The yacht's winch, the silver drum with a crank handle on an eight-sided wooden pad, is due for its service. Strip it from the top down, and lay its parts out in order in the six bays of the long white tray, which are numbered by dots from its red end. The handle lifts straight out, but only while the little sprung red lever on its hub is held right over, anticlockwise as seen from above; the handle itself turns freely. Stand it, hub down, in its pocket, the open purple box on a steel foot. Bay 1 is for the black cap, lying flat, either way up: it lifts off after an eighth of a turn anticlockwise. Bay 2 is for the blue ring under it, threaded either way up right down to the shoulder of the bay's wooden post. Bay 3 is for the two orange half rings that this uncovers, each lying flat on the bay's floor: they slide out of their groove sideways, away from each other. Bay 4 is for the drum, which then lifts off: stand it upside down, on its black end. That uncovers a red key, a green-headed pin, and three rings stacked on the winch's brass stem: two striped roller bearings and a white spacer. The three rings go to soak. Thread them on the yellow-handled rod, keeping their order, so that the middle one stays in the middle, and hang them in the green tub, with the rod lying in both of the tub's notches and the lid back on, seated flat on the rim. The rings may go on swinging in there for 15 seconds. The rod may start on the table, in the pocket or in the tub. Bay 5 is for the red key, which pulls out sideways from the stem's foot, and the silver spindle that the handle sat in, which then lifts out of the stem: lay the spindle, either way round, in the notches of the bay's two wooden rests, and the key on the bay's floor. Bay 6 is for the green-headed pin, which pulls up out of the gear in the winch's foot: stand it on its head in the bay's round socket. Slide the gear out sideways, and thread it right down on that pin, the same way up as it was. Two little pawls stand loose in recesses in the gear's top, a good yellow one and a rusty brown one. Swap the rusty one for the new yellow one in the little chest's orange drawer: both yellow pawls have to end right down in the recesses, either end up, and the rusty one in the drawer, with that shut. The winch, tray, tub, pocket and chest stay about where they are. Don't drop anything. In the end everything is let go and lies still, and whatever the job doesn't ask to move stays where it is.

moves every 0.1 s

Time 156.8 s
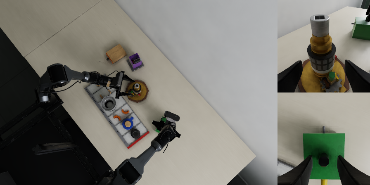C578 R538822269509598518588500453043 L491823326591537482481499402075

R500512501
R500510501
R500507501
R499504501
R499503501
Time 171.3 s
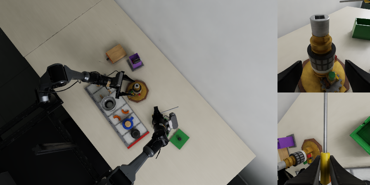C578 R525804287499582557516557419015 L491823326591537482481499402075

R488477527509515519490
R488476527508515520490
R488475526508514520490
R487475526507513520490
R486475525507512521490
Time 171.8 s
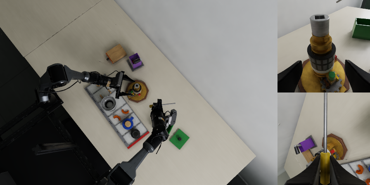C578 R521797297492574566483565426015 L491823326591537482481499402075

R485475524507512521490
R484474524507512522490
R483474524506511522490
R482473523506510523490
R482472522505510523490
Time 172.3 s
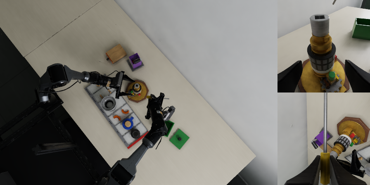C578 R517788307485565574452561437015 L491823326591537482481499402075

R481472521505509524490
R480472521505508524490
R479472520504507524490
R479471519504507524490
R478470518503506525490
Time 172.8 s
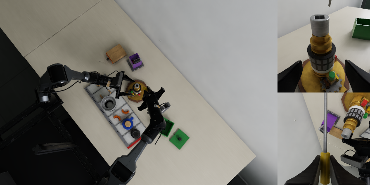C578 R510780316476555580427544448015 L491823326591537482481499402075

R478470517503505525490
R477470516503505526490
R476470515502504526490
R476469515502504526490
R476468515502503526490
